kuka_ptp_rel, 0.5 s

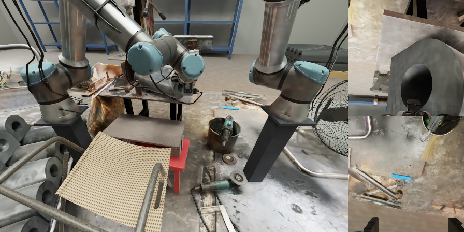R joints 46 -126 110 -96 -71 -41, 379 -607 416, 48 0 -88, 0 100 0, 88. L joints -20 -61 99 -91 -36 -133, 155 -45 114, 88 5 -47, -6 100 -1, 0. Camera -560 -1 379, 82 0 -57, 0 -100 0

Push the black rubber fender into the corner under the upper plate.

L: PTP_REL {A1 0.55, A2 -0.88, A3 1.42, A4 -1.07, A5 0.32, A6 0.70}
